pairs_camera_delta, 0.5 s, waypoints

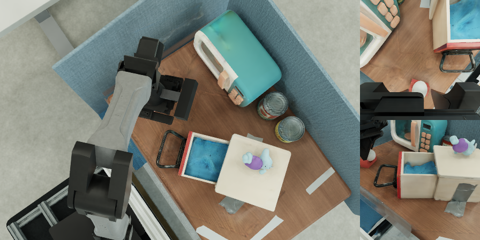R -73 -48 998, 29 24 93, -29 95 -16, 64. Camera 1029, 0 -14 -99

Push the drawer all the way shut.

position x=-1 y=+3 z=-6 rotation rx=-1.1 ry=-0.4 rz=-0.5 grip=+1
